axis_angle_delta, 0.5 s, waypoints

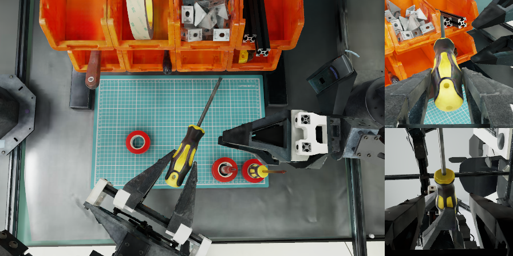R -105 -67 330, 9 100 -3, -1 -3 -100, 43. L -141 5 330, 86 -49 -16, -50 -87 -2, 27. Camera -146 -6 678, 16 -2 -99, -2 -100 2

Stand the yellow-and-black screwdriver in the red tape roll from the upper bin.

right position: -0.5 0.4 0.6; rotation: 0.81 -0.32 0.50 0.9; gripper: 4.4
left position: 0.0 0.1 0.5; rotation: -0.61 0.13 -0.78 0.7; gripper: 0.0
